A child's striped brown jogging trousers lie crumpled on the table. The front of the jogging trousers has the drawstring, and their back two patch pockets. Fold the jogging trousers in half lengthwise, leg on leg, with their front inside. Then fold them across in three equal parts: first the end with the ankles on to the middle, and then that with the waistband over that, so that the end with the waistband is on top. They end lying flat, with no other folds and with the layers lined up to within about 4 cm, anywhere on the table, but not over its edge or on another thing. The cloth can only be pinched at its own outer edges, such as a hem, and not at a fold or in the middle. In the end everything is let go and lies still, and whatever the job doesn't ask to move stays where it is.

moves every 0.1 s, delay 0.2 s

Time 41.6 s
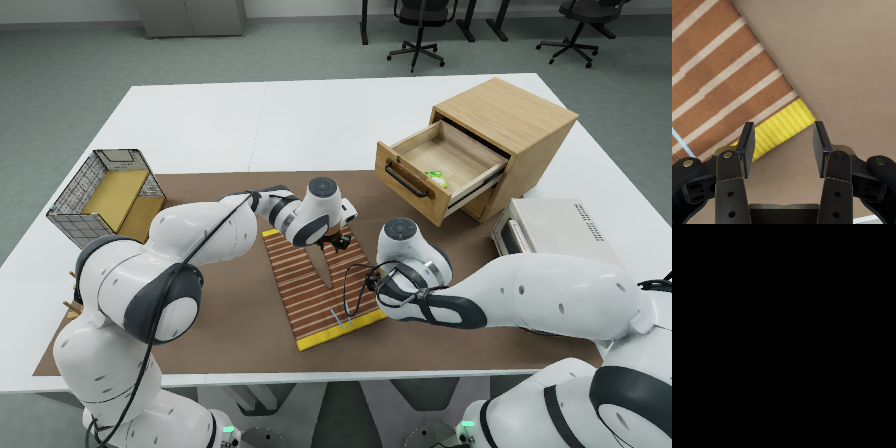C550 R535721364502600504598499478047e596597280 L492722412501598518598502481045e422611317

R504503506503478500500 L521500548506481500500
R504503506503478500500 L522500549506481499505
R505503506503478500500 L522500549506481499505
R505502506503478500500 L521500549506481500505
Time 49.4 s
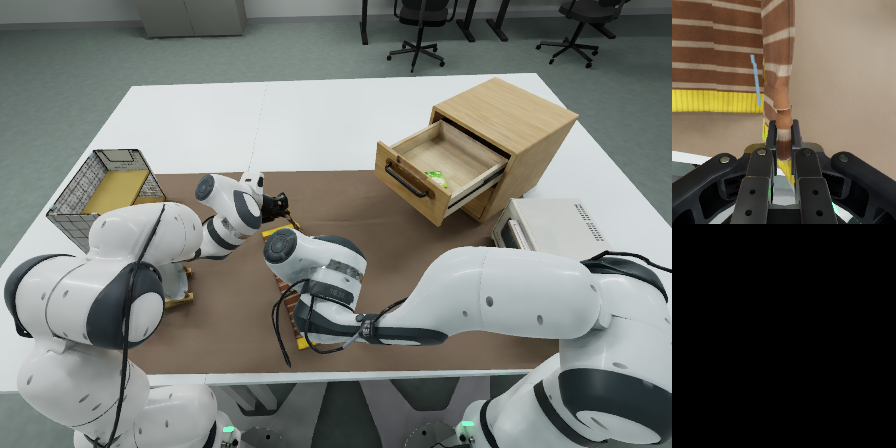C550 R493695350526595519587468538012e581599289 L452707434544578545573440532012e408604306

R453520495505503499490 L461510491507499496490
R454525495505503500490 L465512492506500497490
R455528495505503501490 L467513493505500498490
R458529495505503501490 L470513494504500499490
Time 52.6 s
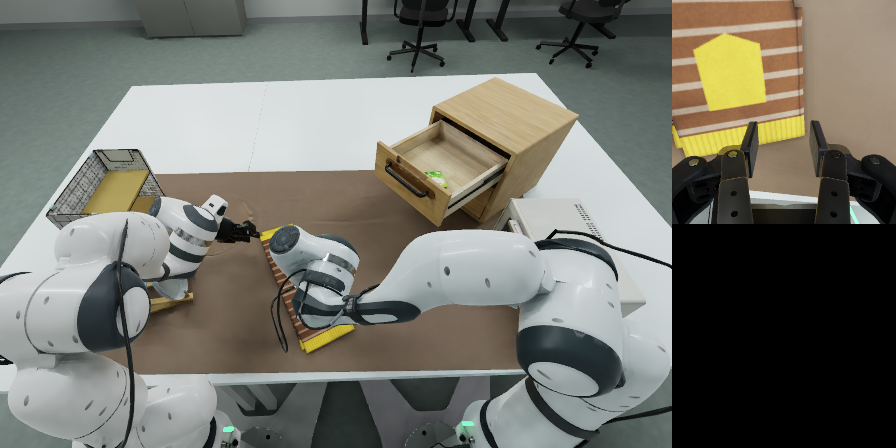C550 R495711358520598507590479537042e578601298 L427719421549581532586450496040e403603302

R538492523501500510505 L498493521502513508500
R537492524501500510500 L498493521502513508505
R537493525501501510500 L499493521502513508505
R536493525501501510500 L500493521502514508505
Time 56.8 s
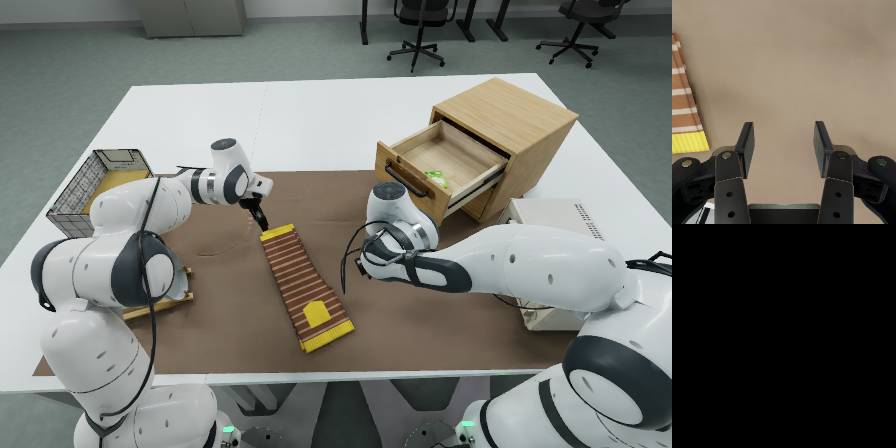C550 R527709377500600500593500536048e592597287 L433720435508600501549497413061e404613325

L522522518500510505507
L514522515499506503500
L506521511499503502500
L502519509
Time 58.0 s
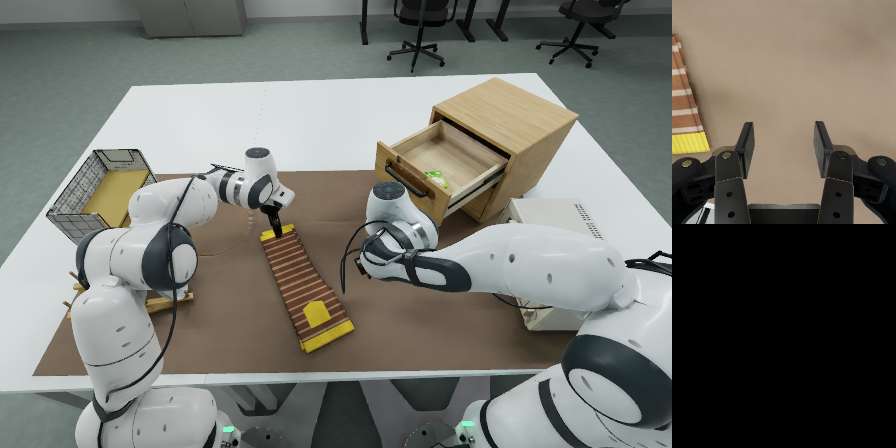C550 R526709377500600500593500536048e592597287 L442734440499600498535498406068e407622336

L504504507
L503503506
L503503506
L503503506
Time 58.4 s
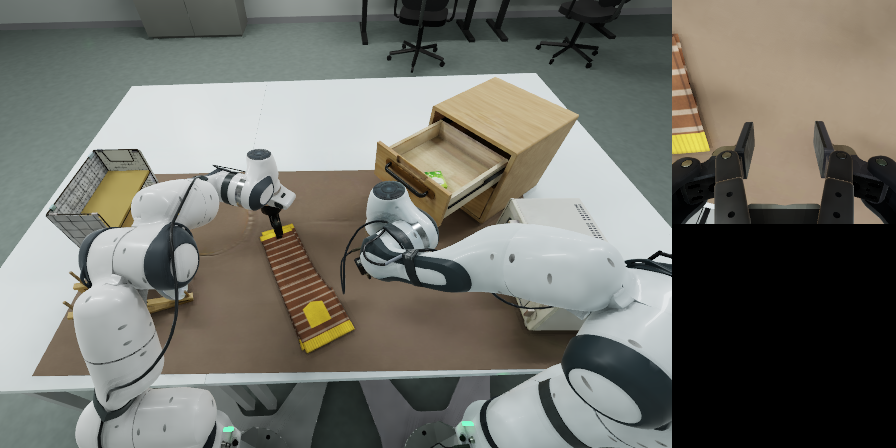C550 R526709377500600500593500536048e592597287 L442735440499600498534498406068e407623337

L502503505
L502503503
L501503502
L501503501
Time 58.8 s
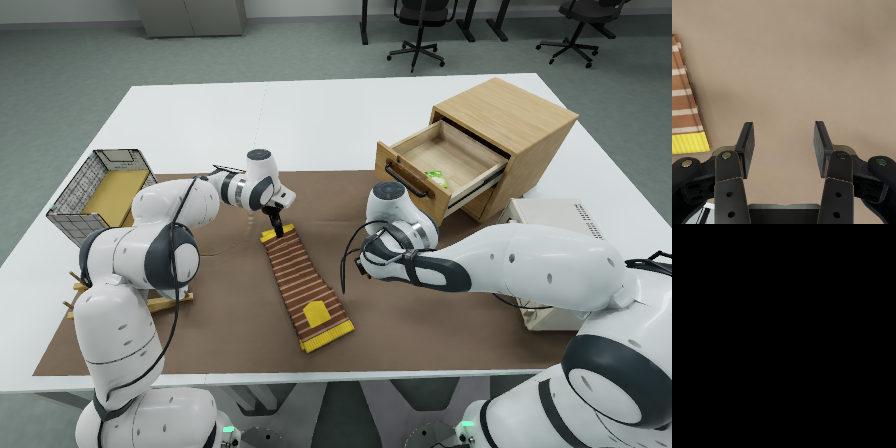C550 R526709377500600500593500536048e592597287 L442735441500600500534500406068e407623337

L501503501
L501503500
L501503500
L500503500
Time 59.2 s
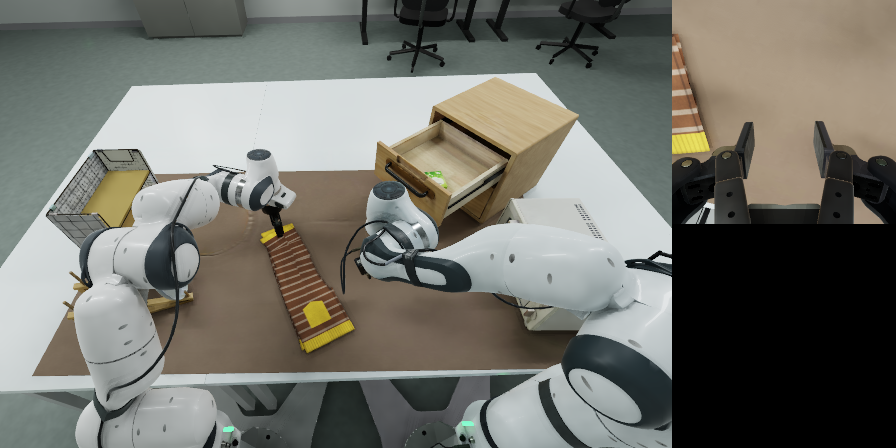C550 R526709377500600500593500536048e592597287 L442736441500600500534500406069e407623337

L500503500
L500503499
L501502499
L501502499
L501502499
L500497499500500500484
L500492499500500500484
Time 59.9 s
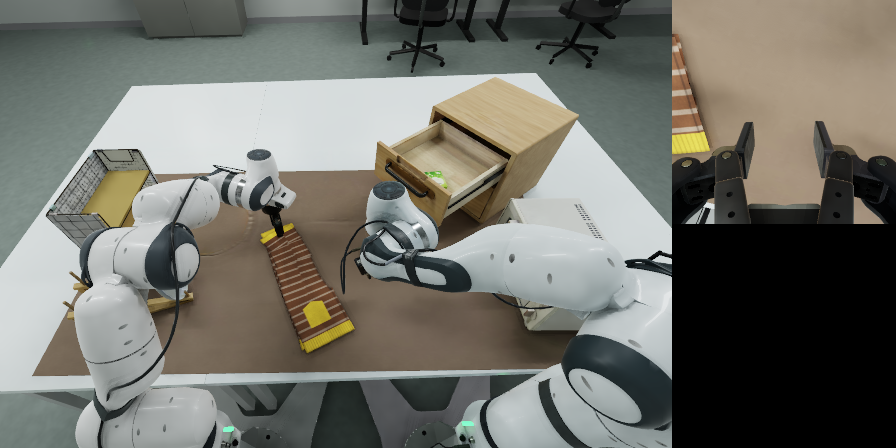C550 R526709377500600500593500536048e592597287 L442736441500600500535500406069e407623337

L500491499500500500467
L498493498499500500482
L497493498499500500460
L496495496498500500464
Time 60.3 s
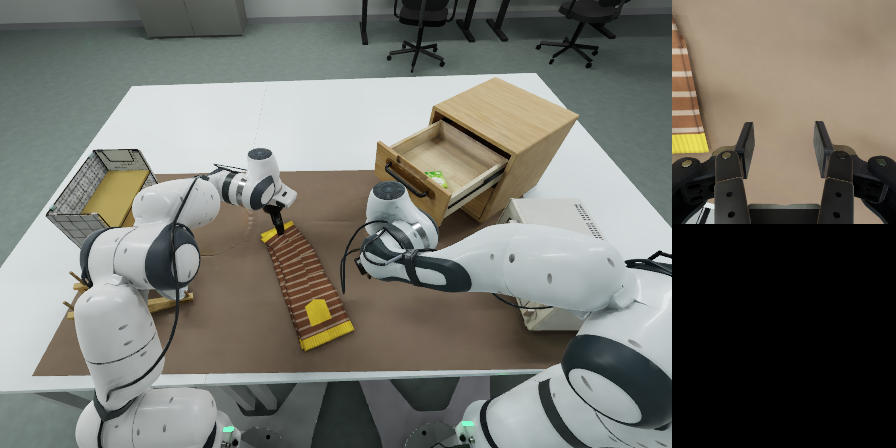C550 R526709377500600500593500536048e592597287 L444734442500600501535501406036e408623337

L496495495498500500466
L496497493498500500483
L497496494498500500488
L497496494498500500488
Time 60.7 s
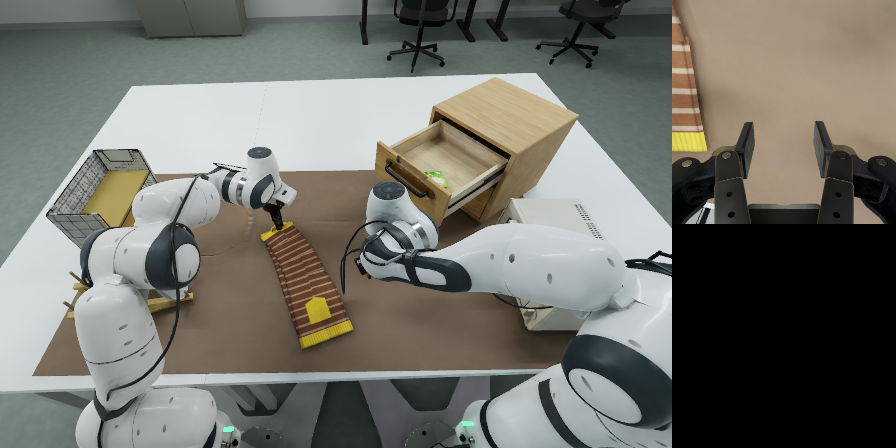C550 R526709377500600500593500536048e592597287 L443734443500600502535502406012e408623337

L497496494498500500488
L497496494
L497496494
L498496495
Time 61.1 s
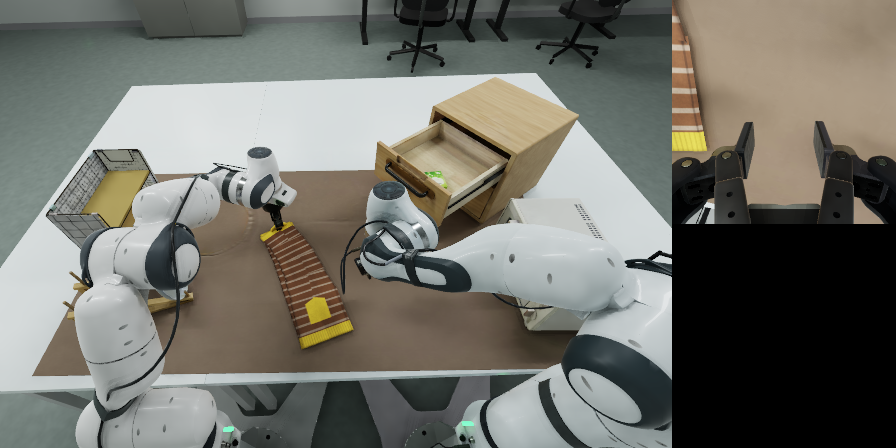C550 R526709377500600500593500536048e592597287 L443734442500600501535501406012e407623337

L499496497
L501496497
L502496498
L502496498
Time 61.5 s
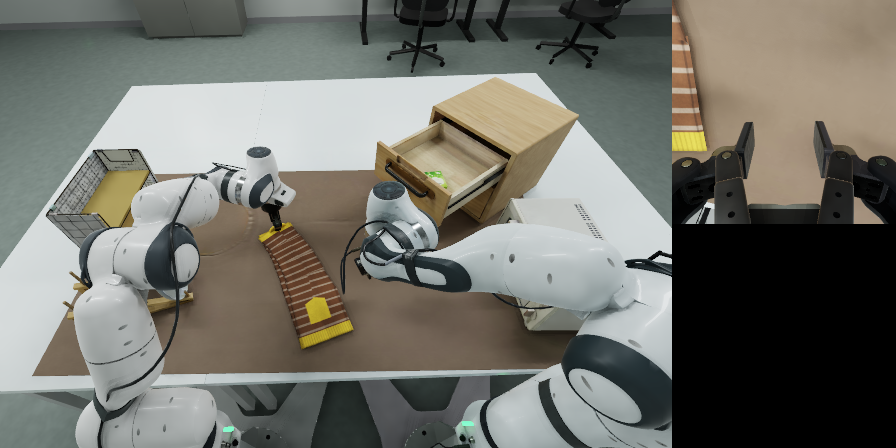C550 R526709377500600500593500536048e592597287 L442734442499600500535500407012e407623336

L502497498
L501498498
hold
hold
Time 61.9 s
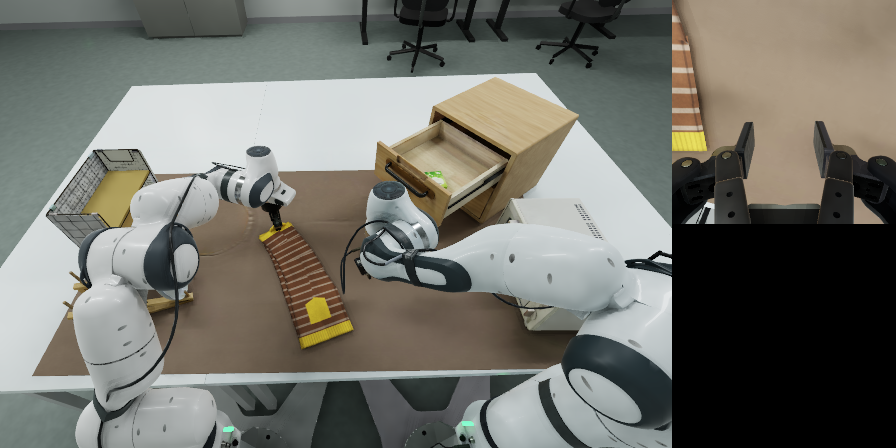C550 R526709377500600500593500536048e592597287 L443733442500600500535500406012e407622336

hold
hold
hold
hold
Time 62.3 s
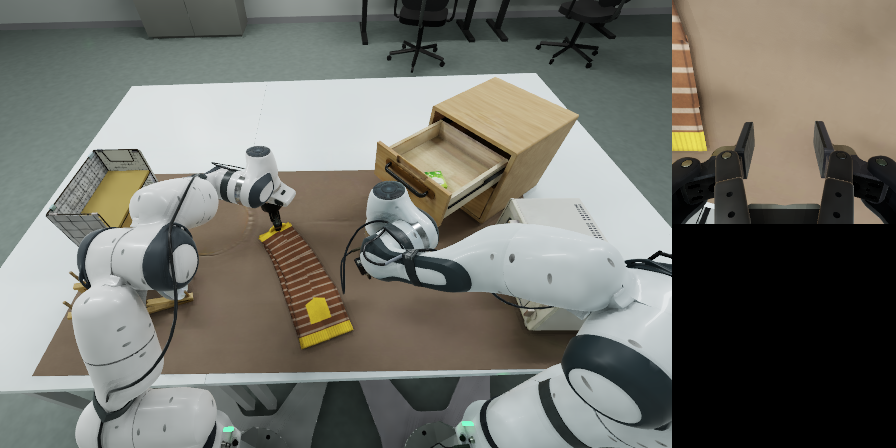C550 R526709377500600500593500536048e592597287 L443733441500600500535500406012e407622336

hold
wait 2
L500494501502500501490
L500488501503499501490
L501474500507498503490
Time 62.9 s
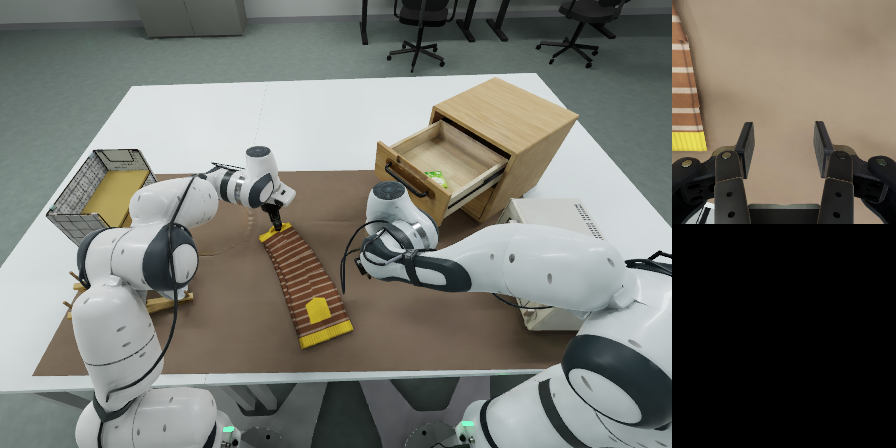C550 R526709377500600500593500536048e592597287 L443733441500600500535500406012e407621335

L501463498511497505490
L502451494517496508490
L502444489521495511490
L505441481523494512490
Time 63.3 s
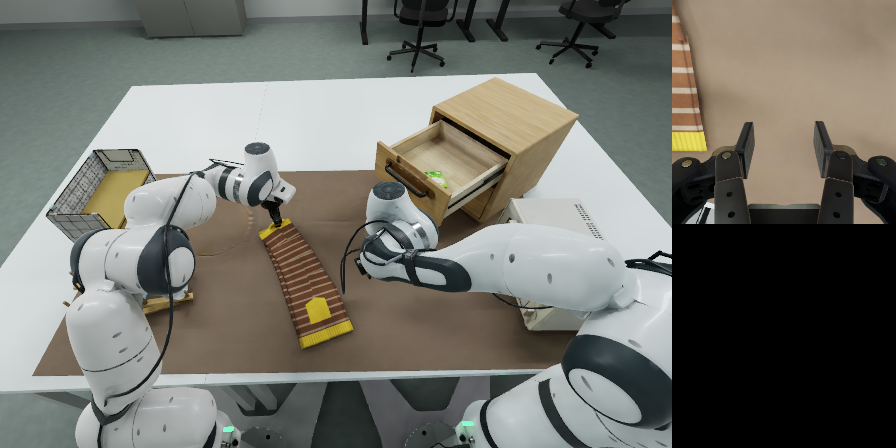C550 R526709377500600500593500536048e592597287 L443724442498600507536508407012e408617329

L506441475525494512490
L508444467526495512490
L509447462526496511490
L513453455527497510490
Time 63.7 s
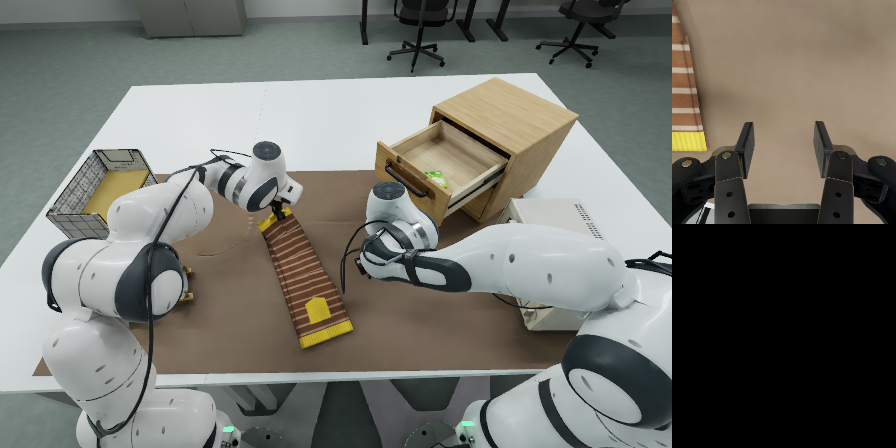C550 R526709377500600500593500536048e592597287 L447707436486595529537533413012e410608313

L515457450527497510490
L517466450525498509490
L518473452523499508490
L517478458520499506490
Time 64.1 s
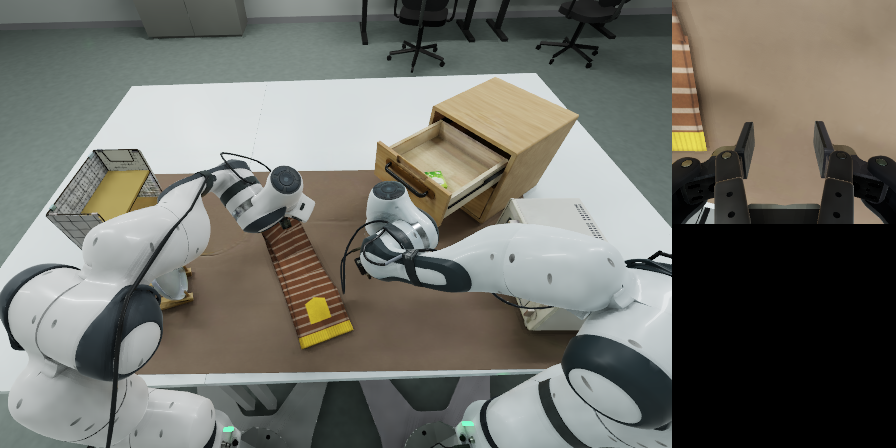C550 R526709377500600500593500536048e592597287 L452695423474582551533557425012e412602294

L516483460519499506490
L516486461519499506490
L517488462519499506490
L519491461519499506490
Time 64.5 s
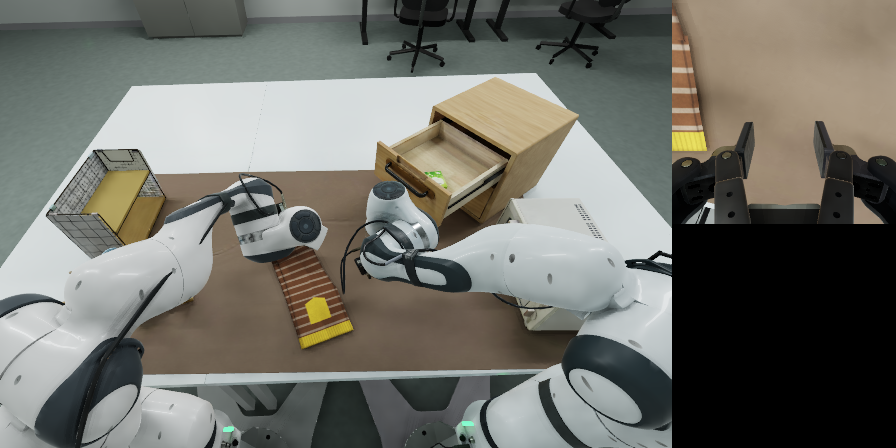C550 R527709377500600500593500536048e592597287 L457692409469570564528571436012e412600280

L521494462519499506490
L522495463518499505490
L523500464517500504490
L524503465515501503490
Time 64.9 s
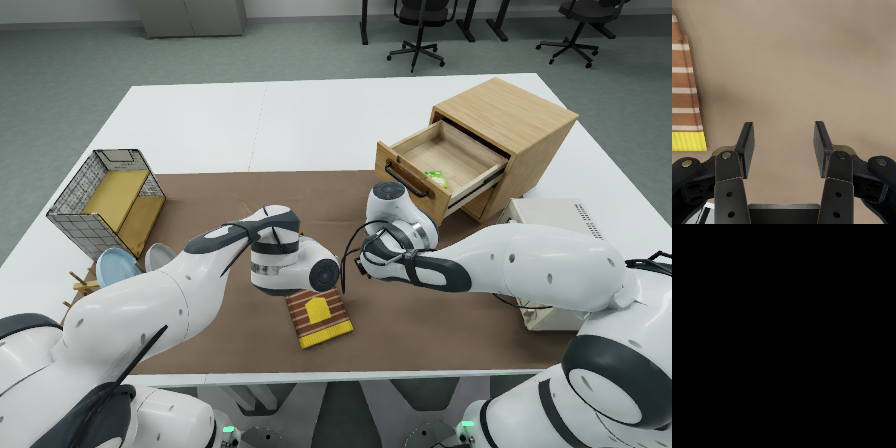C550 R527709377500600500593500536048e592597287 L462694396463557574522582447012e413601273

L525506467514501502490
L526510469512501501490
L527515471510501500490
L529520472508501499490
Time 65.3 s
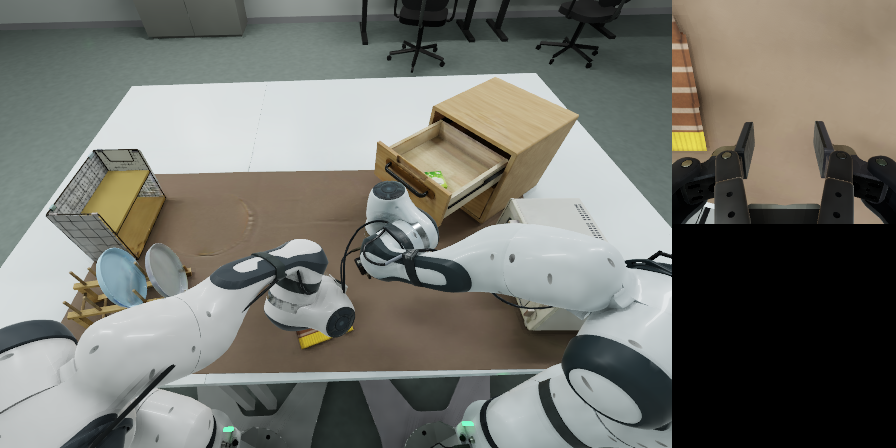C550 R527709377500600500593500536048e592597287 L466698383460546579517589457012e415601270

L529527476506501498490
L530532479504502497490
L530534482503502497490
L528537486502502496490
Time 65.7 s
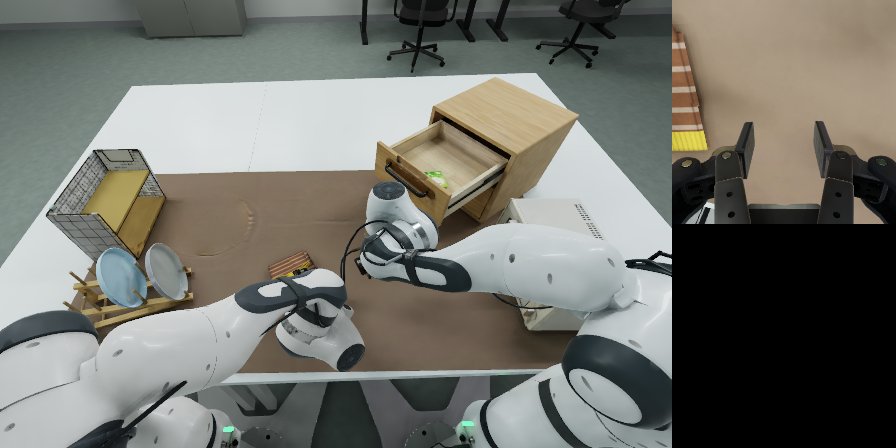C550 R527709377500600500593500536048e592597287 L469706374459541581515591462012e418601274

L527540490502501496490
L525533497502501496490
L524526502501501496490
L525516505501501496514
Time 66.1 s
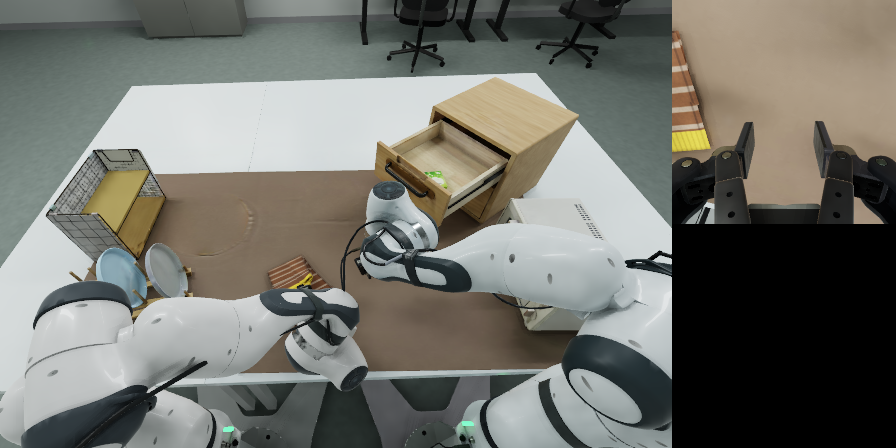C550 R527709377500600500593500536048e592597287 L470718369459540582514592462012e422602285

L525507505502501495509
L525504505502501495515
L525502504502501495506
L526500502502502495511
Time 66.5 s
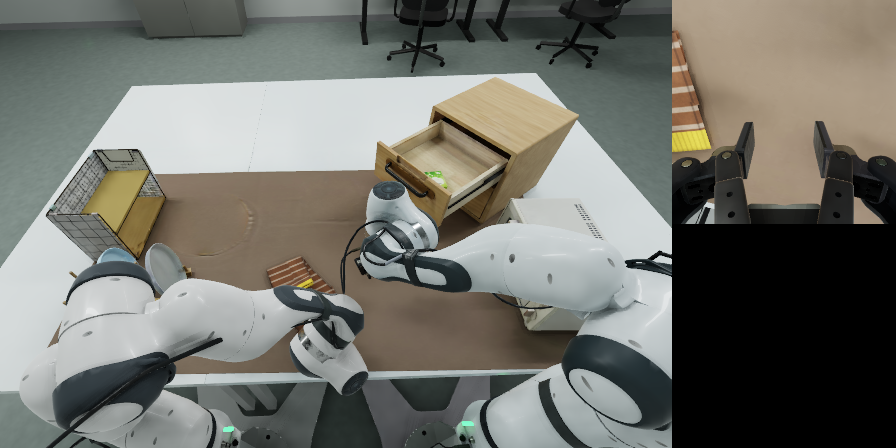C550 R527709377500600500593500536048e592597287 L470723368458541581514591461022e424603292

L527499499503502496506
L530494491503502496508
L533489484503502496500
L531485485502501495500
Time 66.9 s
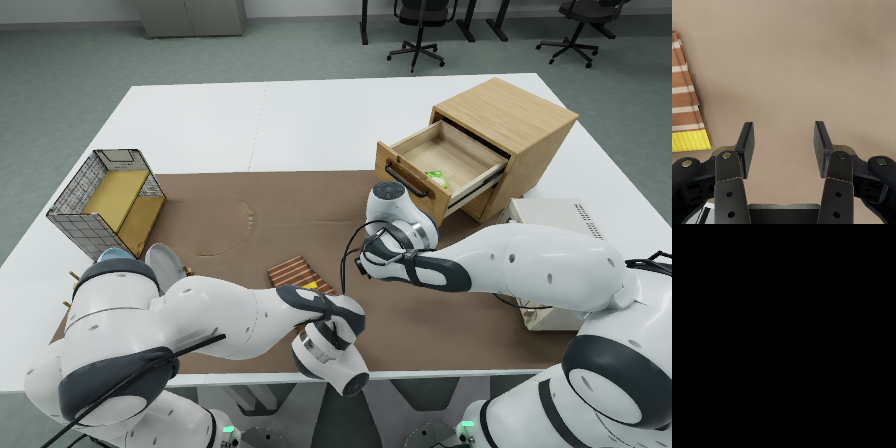C550 R527709377500600500593500536048e592597287 L471724367459541581514591461033e425604293

L527482489502500495500
L524474492501500495500
L523466493501500496500
L526464488497501495505
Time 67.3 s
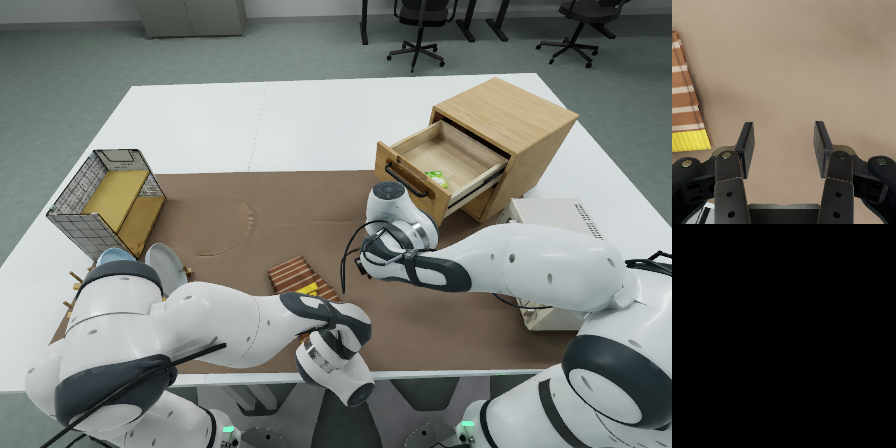C550 R527709377500600500593500536048e592597287 L474722363459541582515591461035e425603290

L530464483493502493505
L533472477488504490507
L535479474484504488500
L534485472482505487500
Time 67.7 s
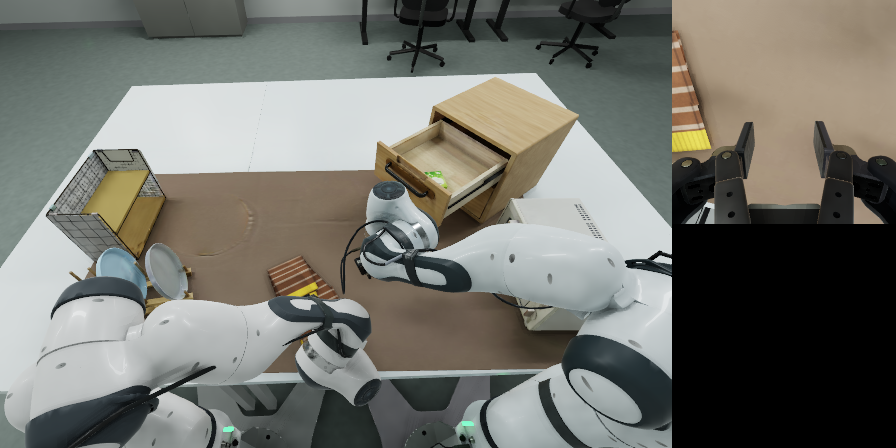C550 R527709377500600500593500536048e592597287 L477716358459549577518587455040e421602281

L532490471480505487500
L531494471479505487500
L531496470479505487500
L531498469479504486506
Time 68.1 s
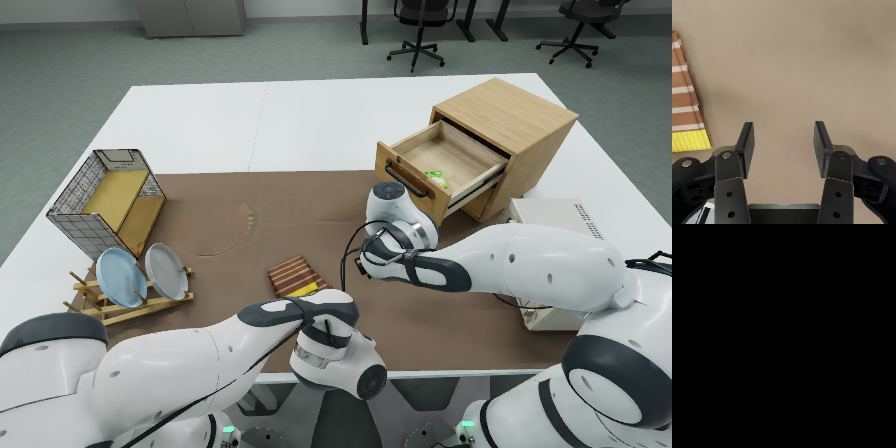C550 R527709377500600500593500536048e592597287 L483716349466568564526573437042e416601269

L531499468478504486506
L530499470479504487508
L528497474482504489500
L526497478485504490500
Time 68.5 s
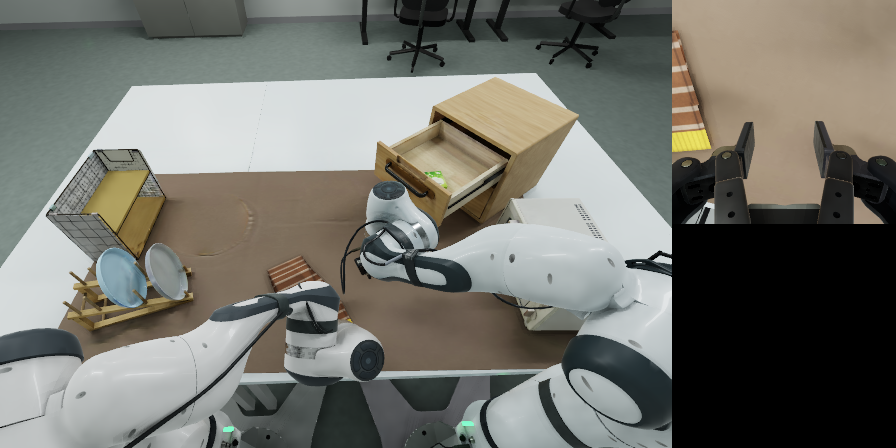C550 R527709377500600500593500536048e592597287 L488718339475585546533552422048e411601266

L522496485490504492500
L520496487492504493500
L519495488493503493500
L519495488493503494500
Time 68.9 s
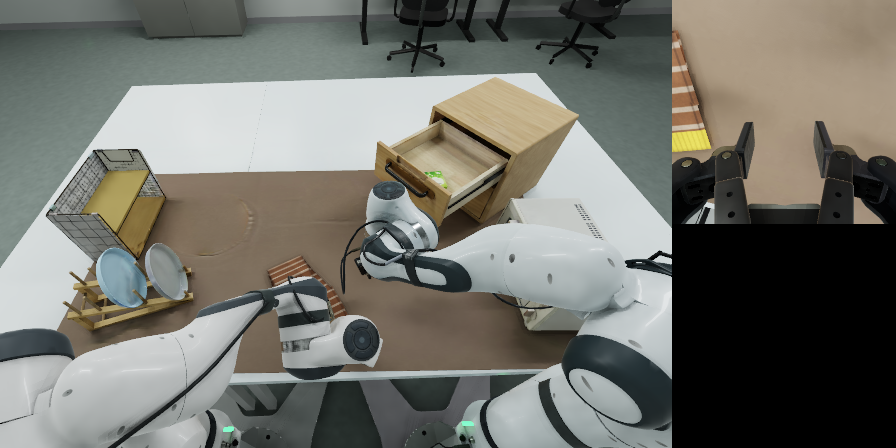C550 R527709377500600500593500536048e592597287 L491719334481592535535539415050e409601266

L518495488493503494500
L518495489494503494500
L518495489494503494500
L518494490494502494500
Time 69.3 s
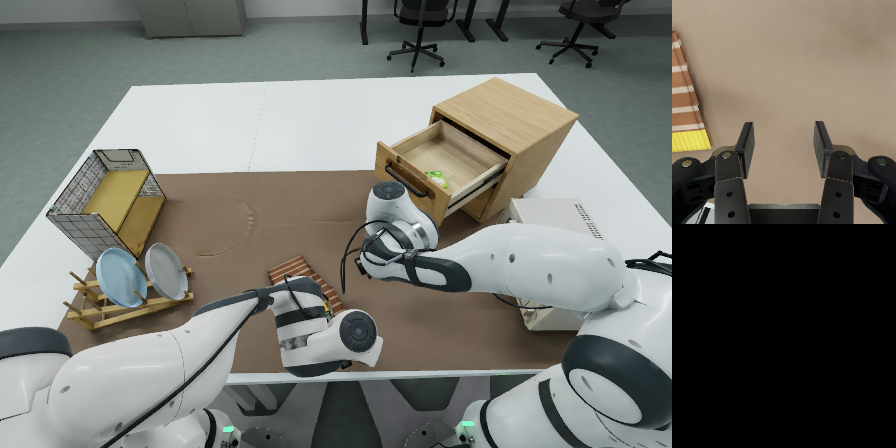C550 R527709377500600500593500536048e592597287 L493720331484595528535532412050e409601266

L516494493496502495500
L515493496498502496500
L514493497499502496500
L514493497500502496500
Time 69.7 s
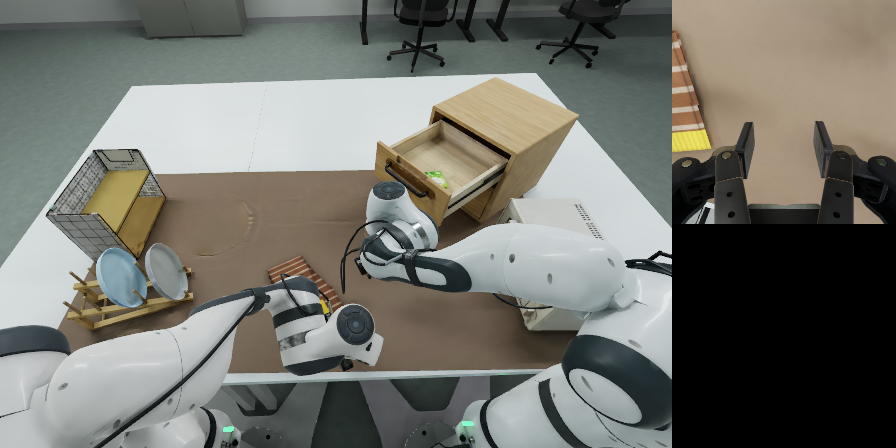C550 R527709377500600500593500536048e592597287 L494720330486596524536527411050e408601267

L514493497500502497500
L514493497500502497500
L512494498500502497500
L509495499
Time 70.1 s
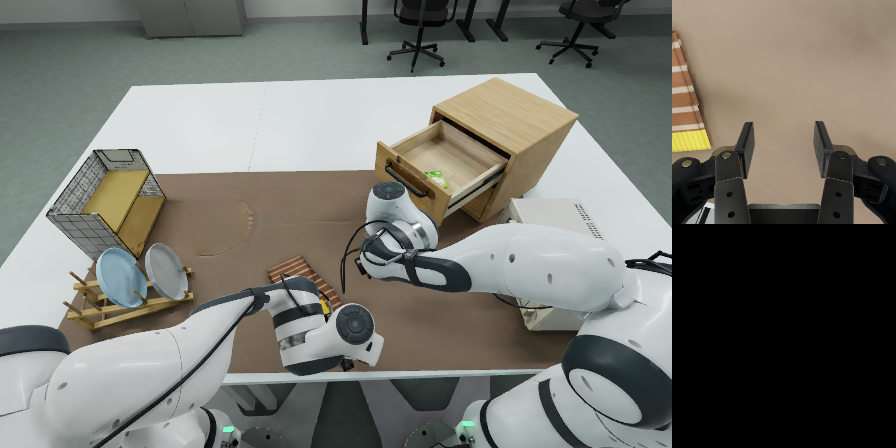C550 R527709377500600500593500536048e592597287 L495720329488596524535527410050e408601267

L506496500
L503498501
hold
hold
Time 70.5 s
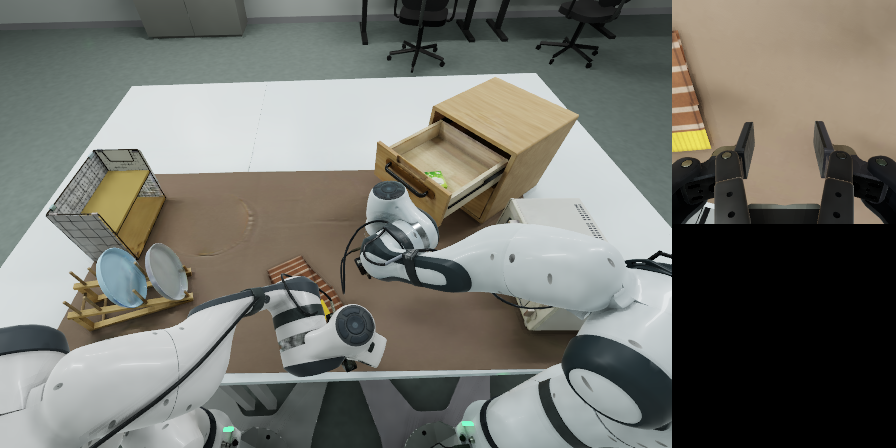C550 R527709377500600500593500536048e592597287 L497718329490597524535526410050e407601267

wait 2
L498503503498499500500
L497505506496498499500
L493511514492495497511
L491517521489493495511
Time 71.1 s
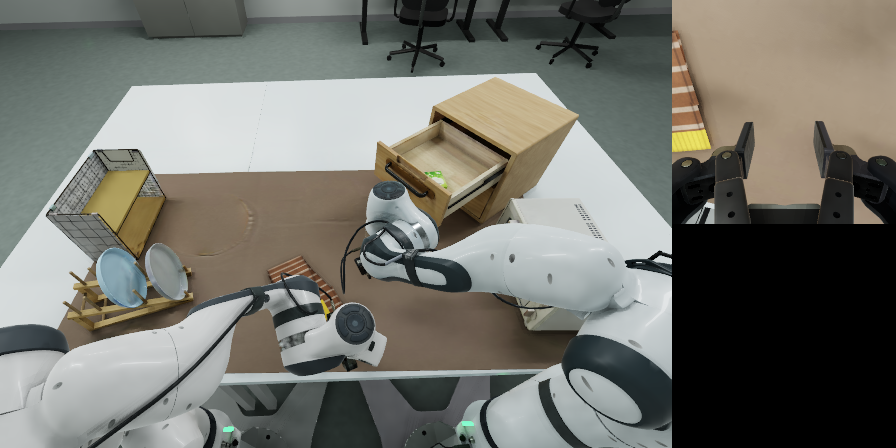C550 R527709377500600500593500536048e592597287 L497718329491597523536525410050e408601268

L488524528486492494517
L487528530486492493507
L489525523489493495506
L492526515493495497500
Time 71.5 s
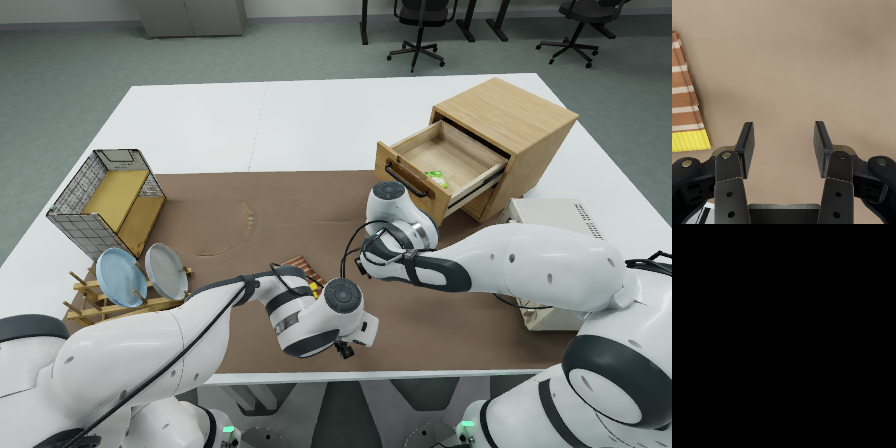C550 R527709377500600500593500536048e592597287 L494722336496599510543511411068e409600272

L496525508496497498500
L498524504497498499500
L497523503
L496520504498499499500
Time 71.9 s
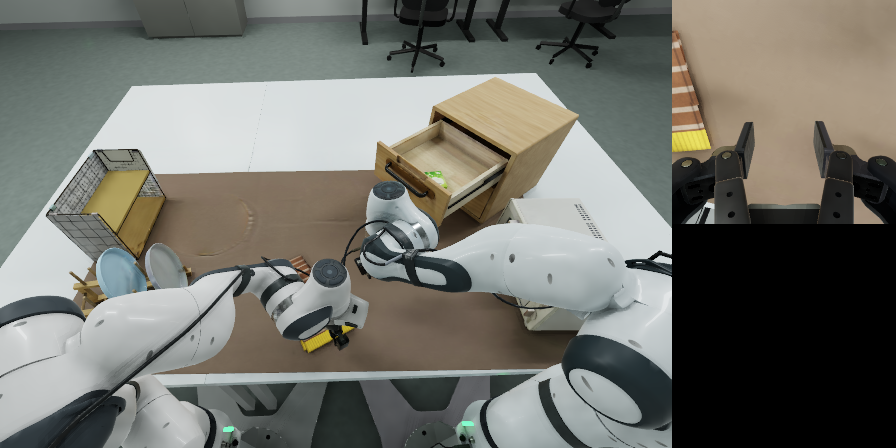C550 R527709377500600500593500536048e592597287 L493728340498600503547503412068e412600278

L496518504
L495516504
L495515504499499499500
L495514504
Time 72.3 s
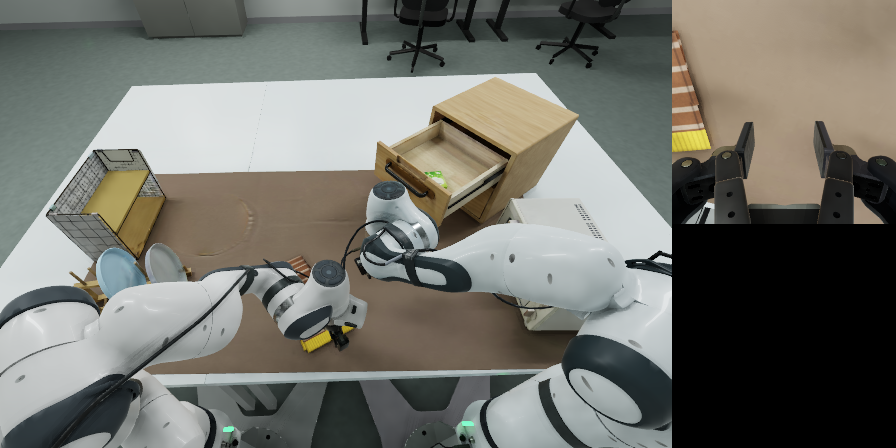C550 R527709377500600500593500536048e592597287 L493732340499600501548501412068e414600282

L495513503
L495510502
L496508501
L496506501
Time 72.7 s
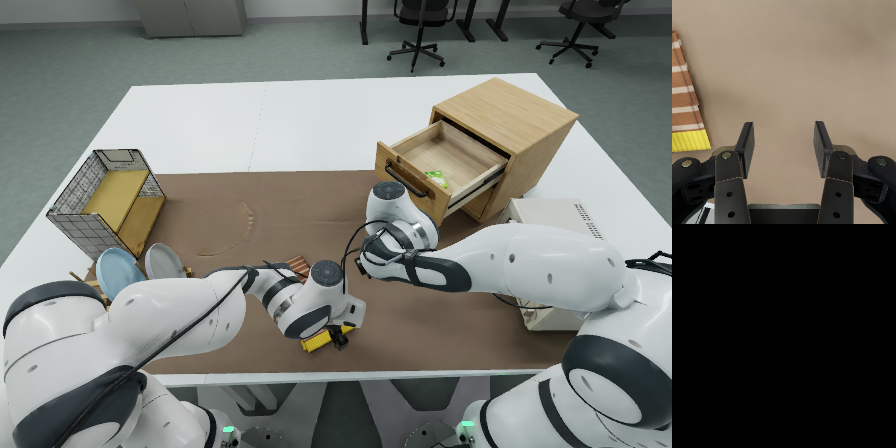C550 R527709377500600500593500536048e592597287 L493735341500600500548500412068e415601283

L496505501
L496505501
L496505501
L496504501
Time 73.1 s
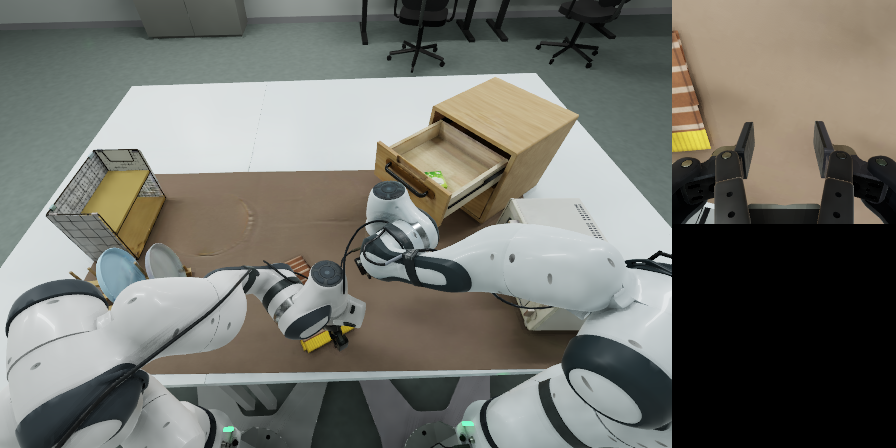C550 R527709377500600500593500536048e592597287 L493735341500600500548500413068e415601284

L497503500
L497503499
L497503499
L497503499
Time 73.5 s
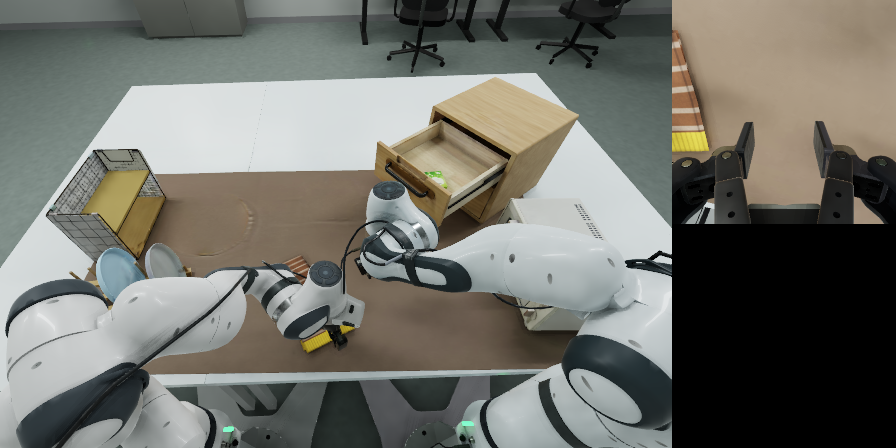C550 R527709377500600500593500536048e592597287 L492735342500600501549500413068e416601284

L497503499
L497503499
L497502499
L497502499
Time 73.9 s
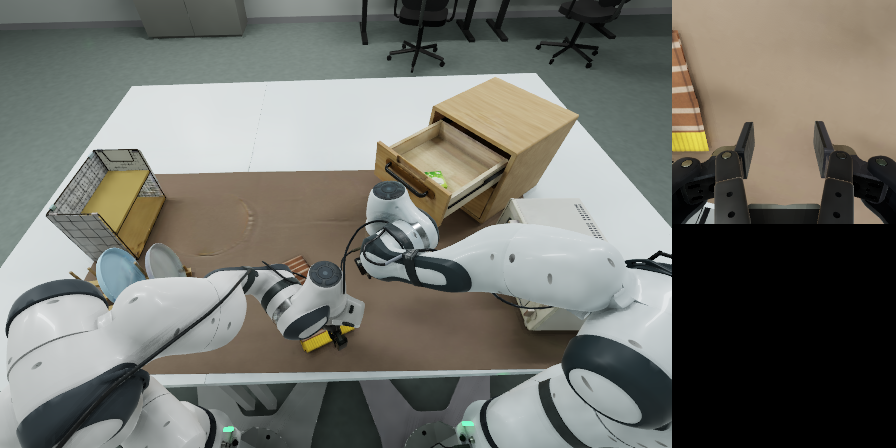C550 R527709377500600500593500536048e592597287 L492735342500600501549500413068e416601284

L497502499
L497502499
L498502499
L498497499499500501484
L498492499499500501484
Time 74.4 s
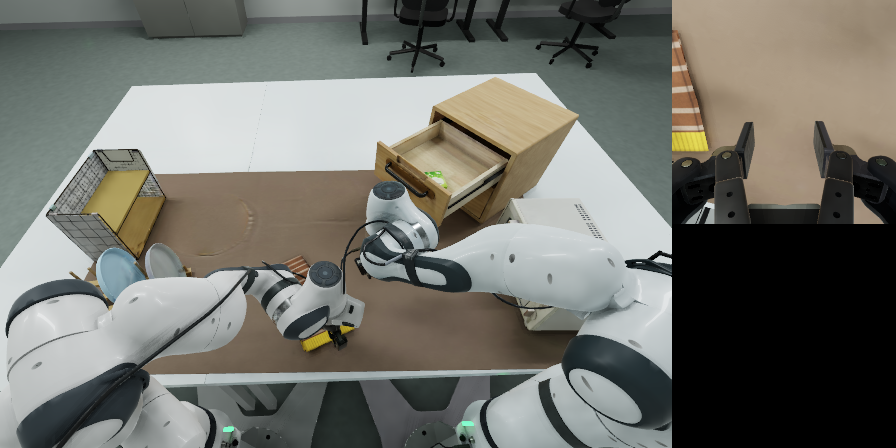C550 R527709377500600500593500536048e592597287 L492735342500600501549500413068e415601284

L498491498499500501467
L501493494499500501482
L502493494499500500460
L502495495498500500461
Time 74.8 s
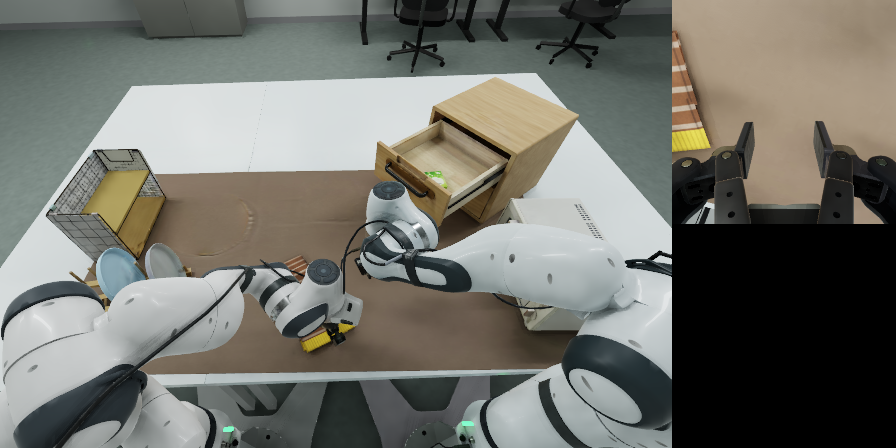C550 R527709377500600500593500536048e592597287 L491734343500600501549501413038e415601283

L502495496499500500466
L501497497499500501479
L501496498499500501487
L501496498499500501487
